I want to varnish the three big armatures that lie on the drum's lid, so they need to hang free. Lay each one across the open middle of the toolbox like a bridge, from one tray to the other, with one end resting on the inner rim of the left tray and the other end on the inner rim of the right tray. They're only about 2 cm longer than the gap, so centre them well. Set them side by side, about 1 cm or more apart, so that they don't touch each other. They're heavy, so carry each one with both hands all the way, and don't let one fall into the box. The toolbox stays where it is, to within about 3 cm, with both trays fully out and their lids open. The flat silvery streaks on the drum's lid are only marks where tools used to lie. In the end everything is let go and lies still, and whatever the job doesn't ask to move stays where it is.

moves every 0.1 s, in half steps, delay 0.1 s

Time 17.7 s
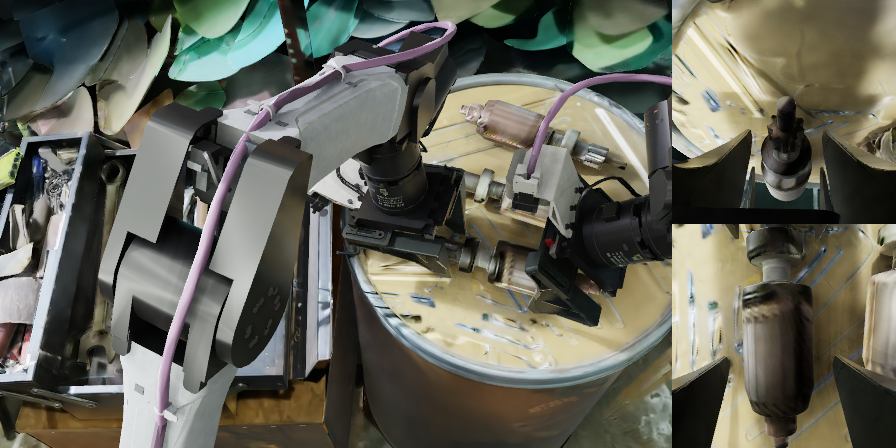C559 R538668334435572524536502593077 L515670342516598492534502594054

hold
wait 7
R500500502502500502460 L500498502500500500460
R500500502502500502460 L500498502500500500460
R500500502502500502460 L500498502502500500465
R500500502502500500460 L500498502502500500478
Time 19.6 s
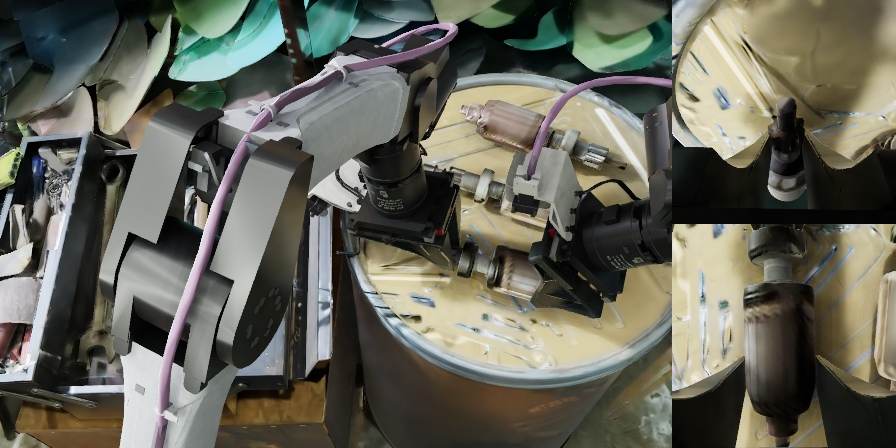C559 R537668331433572519535508593049 L514670339513598487534508594023

R508360537520500496490 L513364537517500490490
R506360546526500498490 L512364545521498488490
R504372542526500500490 L510376537519498488490
R501400534524500502490 L507404531517498488490
R501422530522498502490 L504428526515498489490
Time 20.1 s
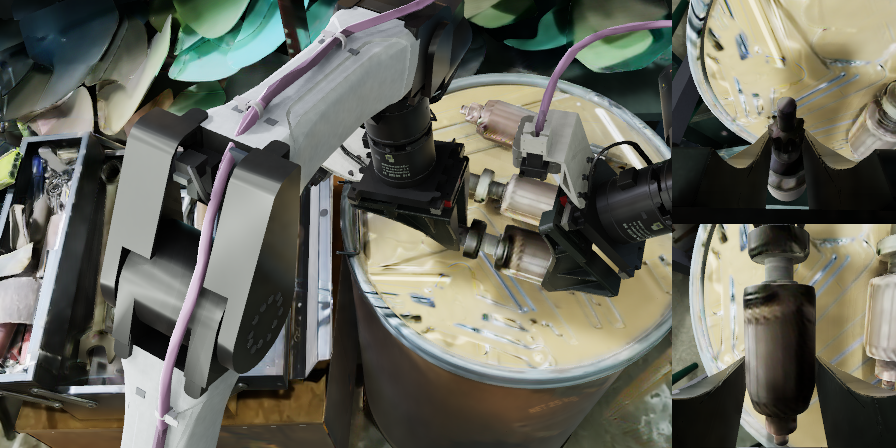C559 R538655331435574517536510593049 L515656339511598486535509593023

R500434524520498502490 L504440524513498489490
R498436526522498502490 L504442522513498489490
R498436526522498502490 L504442522513498489490
R498436524520500502490 L504442522513498489490
R498442522520498502490 L502448520513498489490
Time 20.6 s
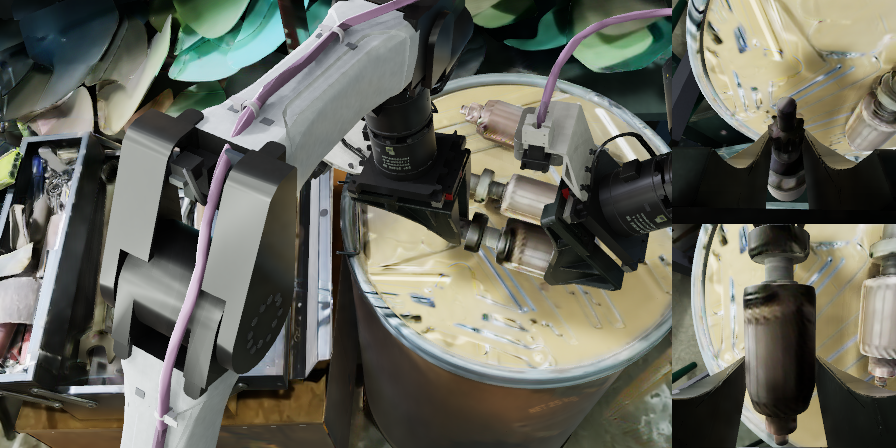C559 R538652332435574518536509593049 L515654340511599488536507593023

R496456516514498505490 L501462516509498491490
R493476509509498505490 L499482506502498496490
R492492505
R492498499 L500506498
R494498501 L502508500
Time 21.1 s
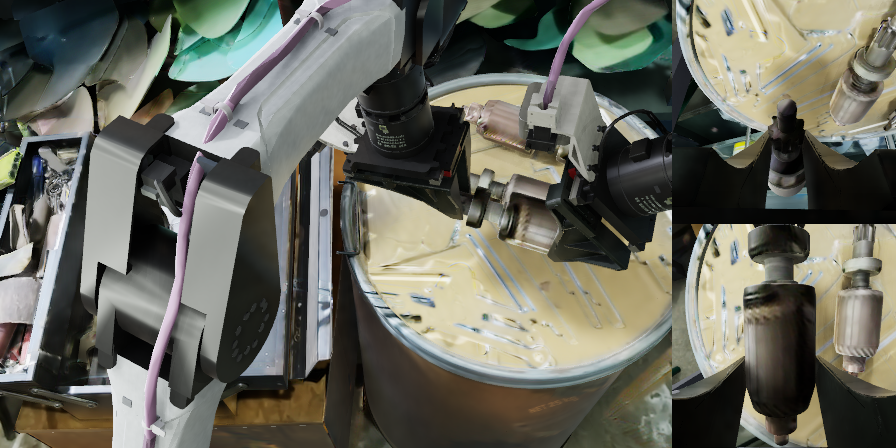C559 R538646334435573523535501593049 L515647343515599493535501594023

R496498500 L502508500
R496498500 L502508500
R496500500 L502508500
R496500500 L502508500
R496500500 L502508500
R496500500 L502508500
L502508500
L502508498
L504508498
L502508498
L502508498
L502508498
L502508498
L502506496
L500506496
R480500502 L484506499500498500490
R465500507502496500490 L466506503502496500490
R439500514504494500490 L438506504504494500490
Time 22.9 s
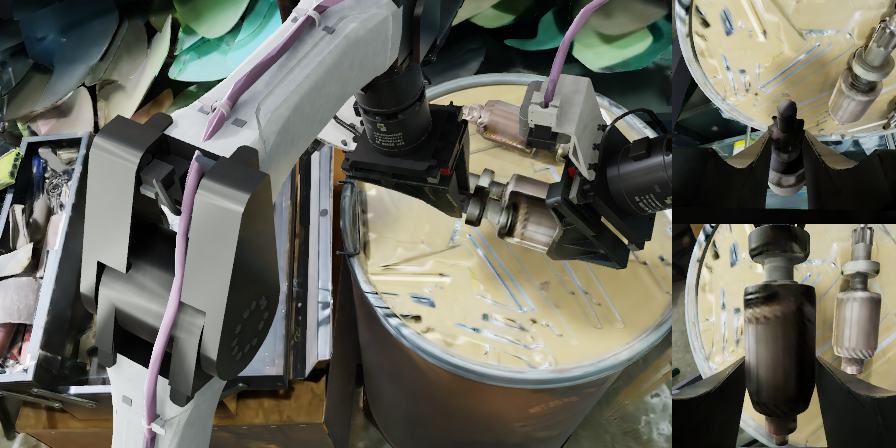C559 R537646335435572524535501593048 L515647344516598493535500594023

R417502514504490500490 L414504504506490501490
R407500515504490500490 L404500503506490503490
R407502515504490500490 L402500503508490503490
R409504517504492498490 L404500505510490503490
R408502521504492498490 L404498509510490503490
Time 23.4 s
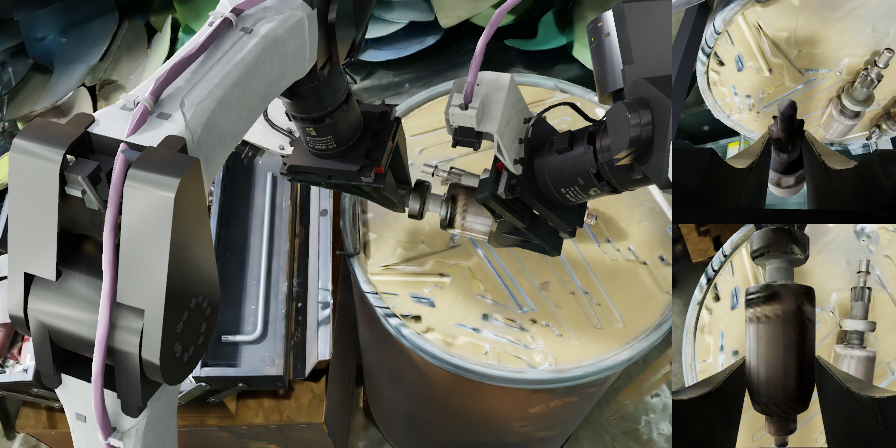C559 R523646339435572524530495595048 L500648346520598497529497596023

R435500516504494498490 L430494507510494503490
R434496522506494495490 L431490510512492501490
R426492529509492493490 L423486515516490501490
R409490535511490493490 L403484519518488500490
R430490527510492495490 L427482513516492502490
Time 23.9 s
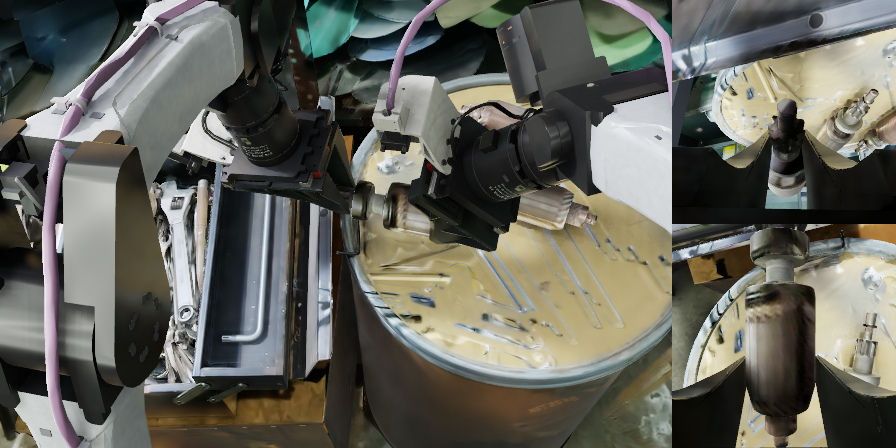C559 R509647342434572522525493597049 L486650348522598499524495597023

R434492526510494495490 L431484512516492502490
R428494529509494493490 L425486515516492502490
R411494532511492493490 L405486517518490502490
R430494525510494495490 L427482511516492504490
R432492524512496495490 L429480513516494504490
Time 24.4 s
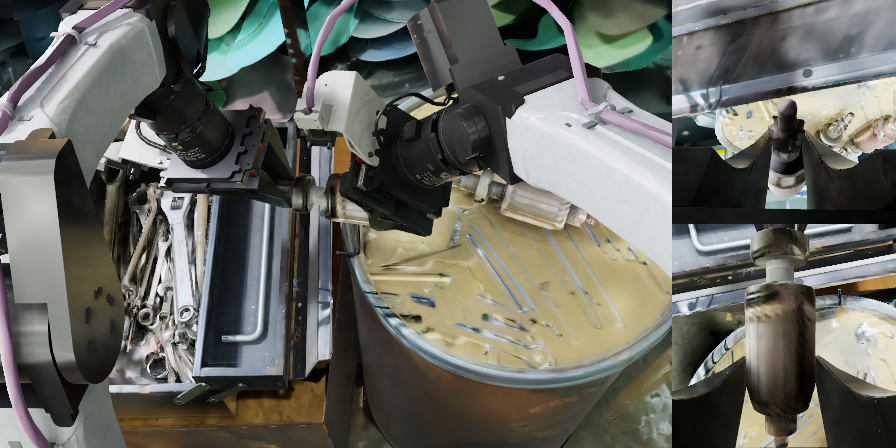C559 R494648346434572521519489598049 L471650350524597504518491598023

R428492529511496493490 L425480517518494504490
R411492534513494493490 L407482519518490502490
R432494526511496493490 L429482513516494504490
R434496524511498493490 L433484514516496504490
R430494529513498491490 L427484517518494502490
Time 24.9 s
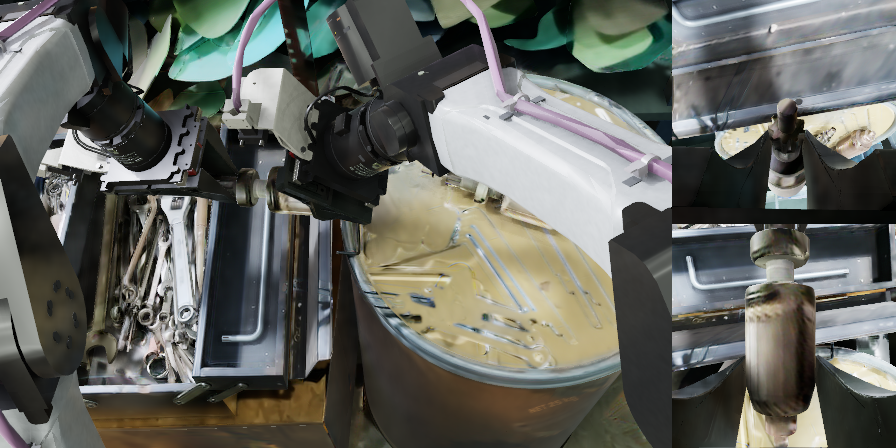C559 R481647349433571520513485598049 L457650352524596510512487598023

R413494534515496491490 L412484520518492502490
R438496526511500491490 L435486516516496502490
R442500529511502491490 L440488520516498502490
R437500534513504489490 L434490526516498501490
R419502540515502489490 L419492532518498500490
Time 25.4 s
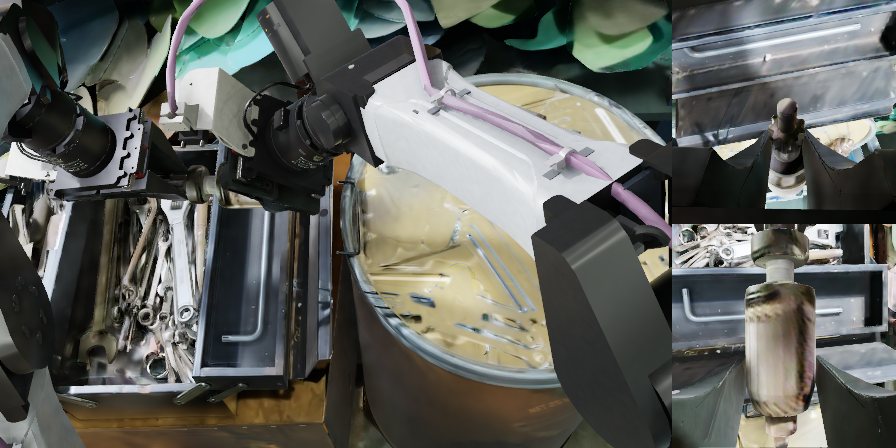C559 R467647352432571518505481598049 L443650354524596516505483598023

R413510538515502491490 L412500530518498500490
R417518536515504491490 L416506530518500502490
R423524535515506491490 L422510529518502500490
R450514529513508491490 L448502523514504501490
R458516526513508491490 L458502522514504503490
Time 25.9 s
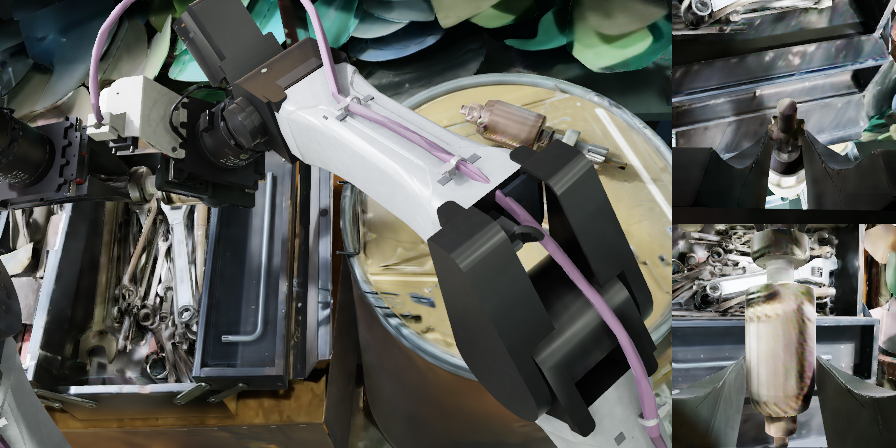C559 R450652356432572516500477597049 L426655357525595521499479598023

R464514527513508491490 L464500523516504502490
R463514530515508493490 L460500526516504502490
R466514523513510493490 L464500521514506503490
R472512523513510491490 L472498519514506503490
R476508522513510491490 L476492518514504503490
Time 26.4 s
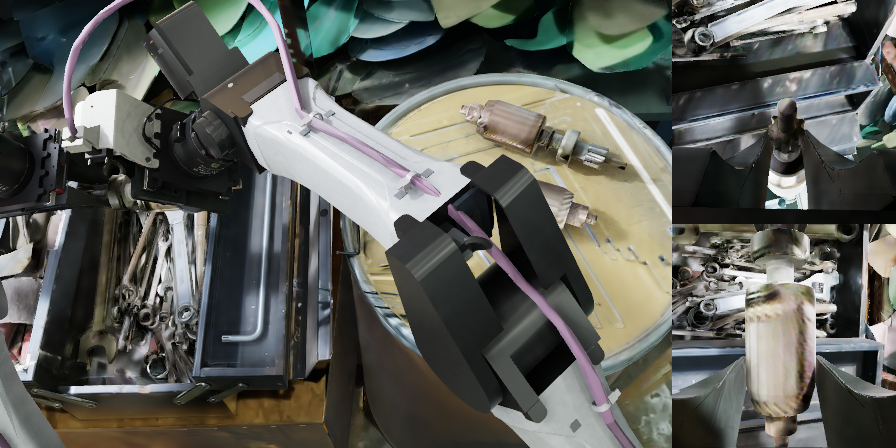C559 R443657358433572516498477597049 L419660358525594522498478597023

R484500522513510493490 L482486520514506503490
R488500521513510493490 L488486519512506503490
R490502521513512493490 L488488519512506503490
R486506519513510493490 L486490517512506503490
R484508520513510493490 L483494516512506503490
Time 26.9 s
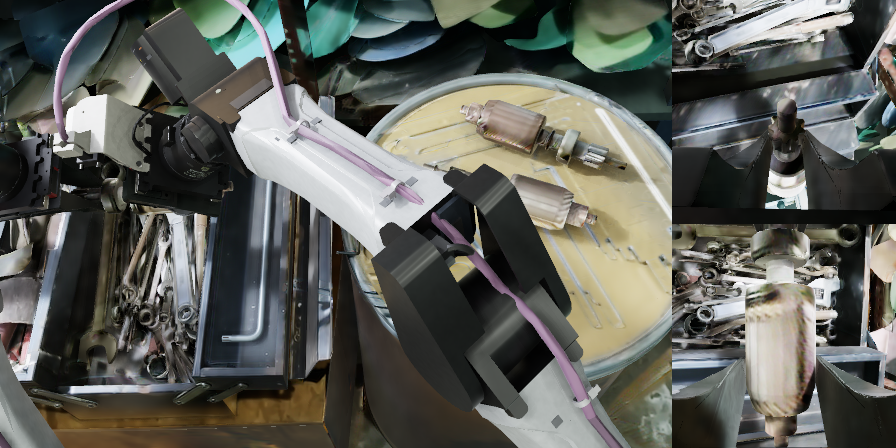C559 R441659359433572516498477597049 L417662359525594523498477597023

R486506519513510493490 L484490518512506503490
R490502519513510493490 L488486517512506503490
R494496519513510493490 L492480517514506505490
R494492519515510493490 L492476517514504505490
R494492519515510493490 L493476515514504505490
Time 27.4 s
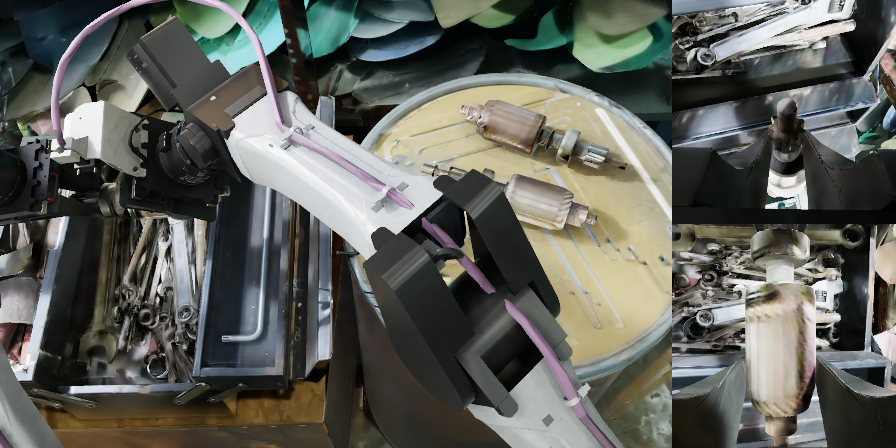C559 R439661359433573516498477597049 L415664359525594523498477597023

R496492518513510493490 L493476515513504505490
R498494516512508495490 L495478511510504503490
R499496512510508495490 L499480506506504503490
R503498512508508495490 L501480506506502503490
R503498512508506495490 L501482506504502504490
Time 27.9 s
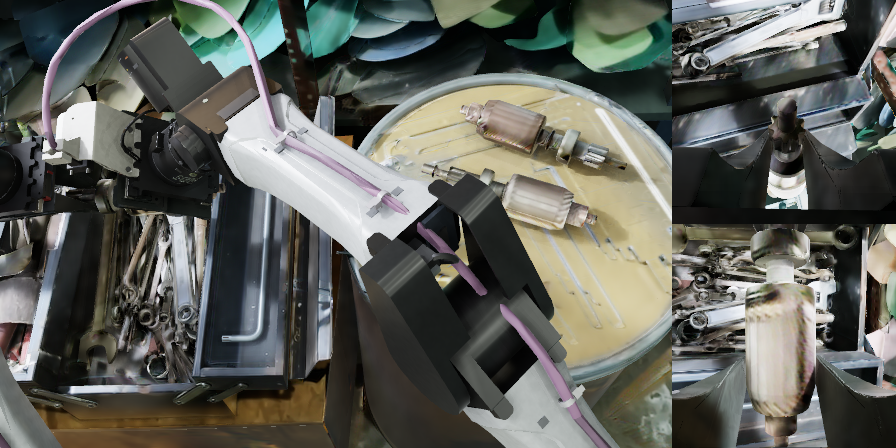C559 R438660359434573519499474596049 L414664360525593526499473596023

R505498512506504495490 L500482504
R505498512504504498490 L500482502
R507502509 L500486500
R509506507 L502492498
R509508507 L504496498
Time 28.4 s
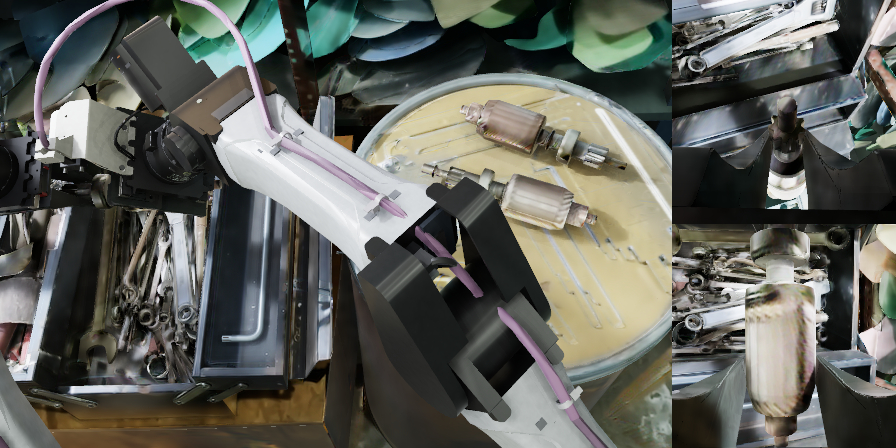C559 R437659360435573522500472596049 L414662361524593528500471596023

R509508507 L504496498
R509508507 L504496498
R503522506 L496510498
R494536505502502496490 L488526499500500496490
R484554505499502494490 L480546498
R478570502499502492490 L478564498497500492490
R486566497497502492490 L487562493495502490490
R500574496495502490490 L501574492493504487490
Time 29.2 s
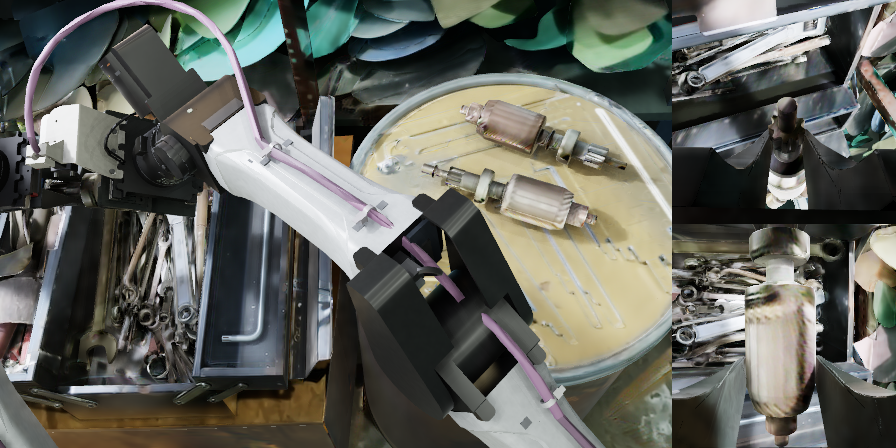C559 R433661361434571523500469595049 L409664362520593530500469595023

R506574499497502490490 L506572495495502486490
R508564501497502490490 L506564497497502486490
R512566497495502490490 L511566493495502486490
R512566495495500490490 L513566491495502486490
R514568495495500490490 L513566489495502486490
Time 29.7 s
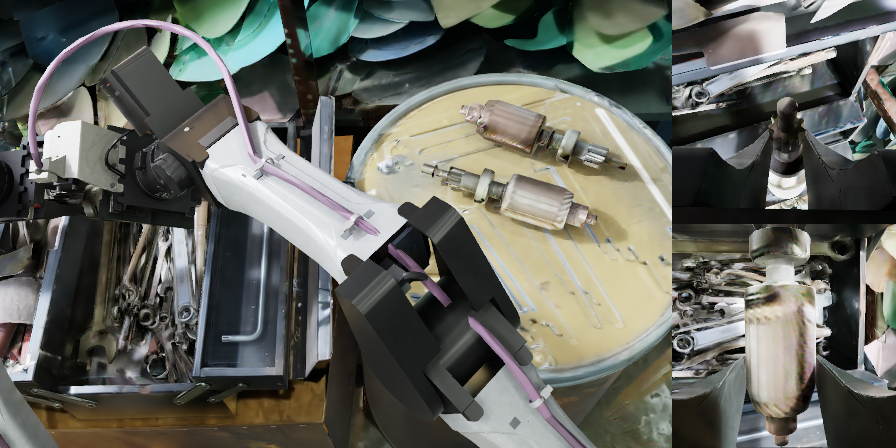C559 R432667362434571524501469595049 L408669363520593530501469595023

R515568491493500491490 L517570484493502485490
R517572486491500489490 L518574480491500485490
R519576484491500489490 L520578478491500485490
R521578484491500489490 L520578476489500485490
R521574484489500489490 L520576476488500483490
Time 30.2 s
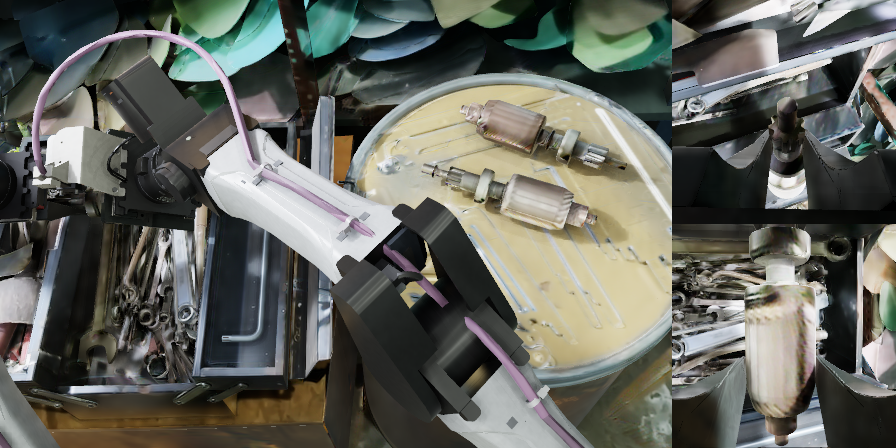C559 R431670363434570526502467594049 L407671364520593532501467594023

R520566482489500489490 L520568476488500483490
R521560484491498489490 L520562476489500485490
R519558484491498489490 L520560476489500485490
R519558484491498489490 L520558476489500485490
R519556484491498489490 L520558476489500485490
R519556484491498489490 L520558476489500485490
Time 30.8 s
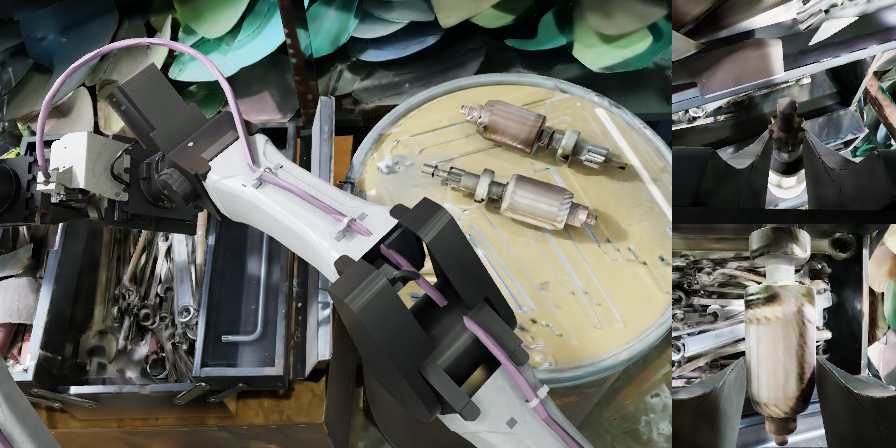C559 R431671363434571526502467594049 L407674364520593532501467594023

R519552486491498491490 L518552478491500485490
R513536491493498493490 L512534483493500489490
R508516495 L507514489497500494490
R508516495 L507514491
R508516495 L507514491
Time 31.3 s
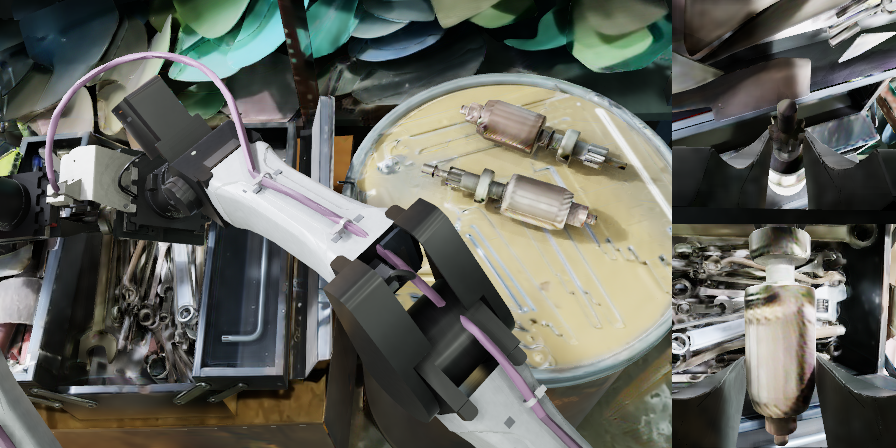C559 R433676361436573524500469595049 L409679362525592530500469595023

R508516495 L505514491
R508516495 L505514491
R506516495 L503514492
R506514495 L501514492
R506520495 L501518492
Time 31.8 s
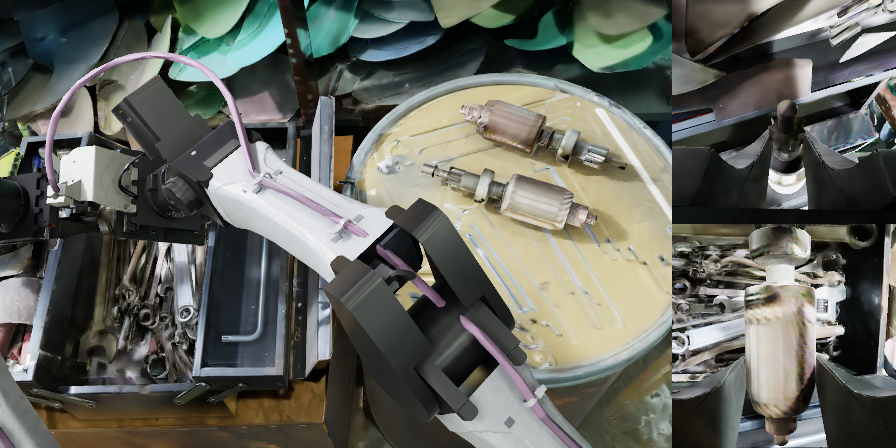C559 R433676361436573524500469595049 L409679362526592530499469595023

R506526495 L501524492
R503530494 L501528492
R503530494 L501528492494500501490
R505530493 L501528492492500503490
R505530493 L501528492492500503490
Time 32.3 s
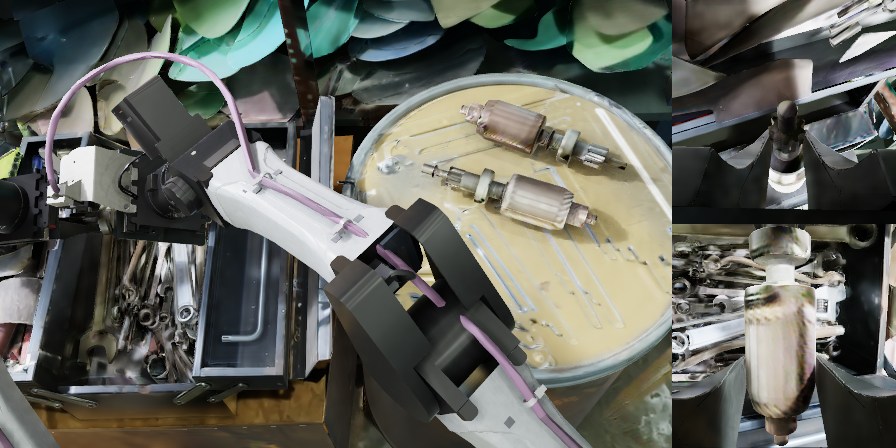C559 R433676361436573524500469595049 L409679362527591531499468595023

R505530493 L501528492492500503490
R505530493 L501528492492500503490
R503530494 L501528492492500503490
R503530494 L501528492492500503490
R503528494 L501528492492500503490
R503522494 L501522492492500503490
R505518493 L501516492492500503490
R505518493496502498525 L501516492492500503534
R503518494496502498525 L499516494494500503534
R503516494496502498521 L497516494494500505527
L492508499495500509500
R498490502 L488504501497498510500
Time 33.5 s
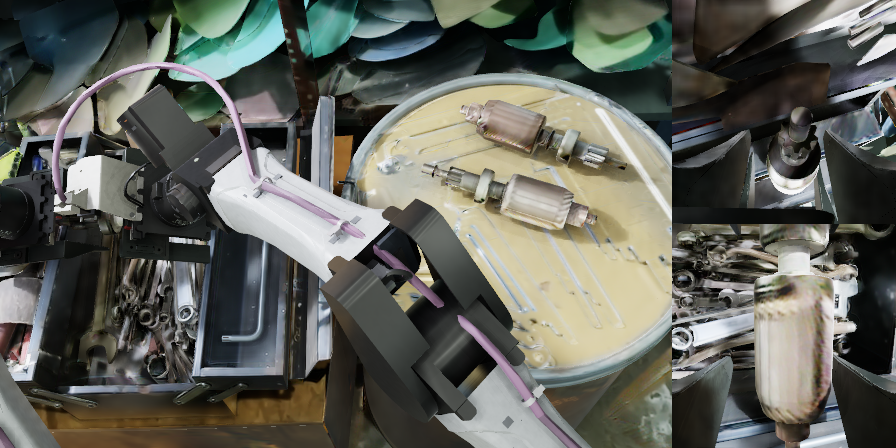C559 R434680360438575522499471596072 L411680361530590530498469595056

R498490504 L486502503497498510500
R498490502 L488502501495500509500
R496474500 L490488499497500508500
R496460496 L490472501499500508500
R497424490 L493436495501500506500
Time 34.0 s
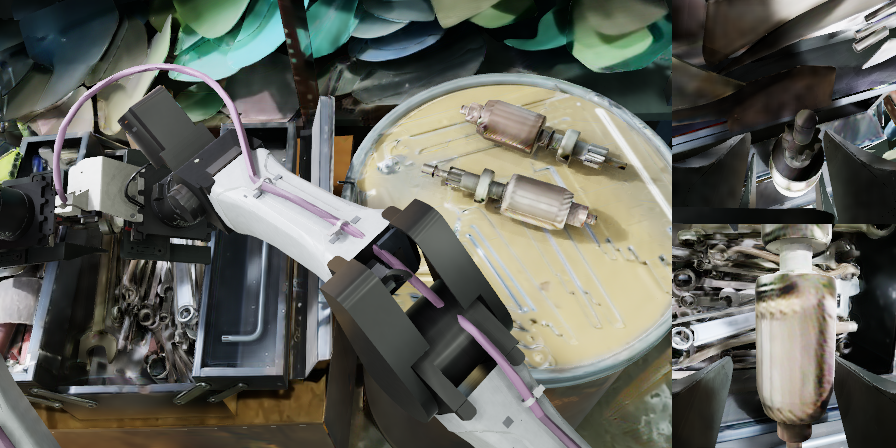C559 R434680360438575522499471596072 L410681360529591529498470596056

R499388484 L495400488503500506500
R513350487505502508500 L516370495507500507500
R504356498509502511500 L507386511513500511500
R518350498511500511500 L520384516515500511500
R540378498507502509500 L541402510509500505500
